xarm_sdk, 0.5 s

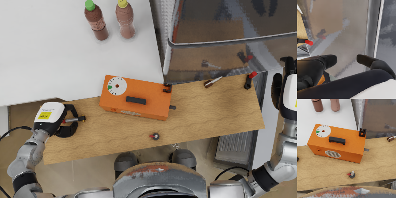R 318 -363 282, 80 -5 -60, 60 1 80, 38, tips -19 96 190, -19 147 198, -18 100 111, -38 101 108, -57 106 101. L 240 299 7, 2 -50 -87, 100 2 1, 16, tips 10 104 188, 12 137 192, 12 102 112, 31 108 109, 50 113 101. Camera 117 22 891, 21 -1 -98, -5 -100 0
right.set_servo_cartesian([318.0, -362.5, 281.5, 126.9, 2.2, 88.4])
right.set_gripper_position(313)
right.move_thumb(-18.6, 95.5, 190.2)
right.move_index(-19.4, 147.5, 197.6)
right.move_middle(-18.2, 100.4, 110.6)
right.move_ring(-37.6, 101.2, 107.5)
right.move_little(-56.7, 105.7, 101.2)
left.set_servo_cartesian([240.0, 298.8, 7.5, 179.5, 30.0, 90.7])
left.set_gripper_position(133)
left.move_thumb(9.8, 104.4, 187.6)
left.move_index(11.5, 136.9, 192.3)
left.move_middle(12.4, 102.3, 112.4)
left.move_ring(31.4, 108.0, 109.3)
left.move_little(49.5, 113.3, 101.3)

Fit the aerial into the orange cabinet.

right.set_servo_cartesian([318.0, -362.3, 281.3, 126.9, 2.2, 88.5])
right.set_gripper_position(329)
right.move_thumb(-18.6, 95.9, 190.1)
right.move_index(-19.4, 146.7, 197.4)
right.move_middle(-18.3, 100.3, 110.8)
right.move_ring(-37.6, 101.3, 107.4)
right.move_little(-56.8, 105.6, 101.4)
left.set_servo_cartesian([240.6, 299.4, 7.2, 179.3, 30.0, 90.6])
left.set_gripper_position(41)
left.move_thumb(9.7, 105.8, 186.8)
left.move_index(11.5, 135.3, 191.5)
left.move_middle(12.3, 102.3, 112.3)
left.move_ring(31.4, 108.0, 109.2)
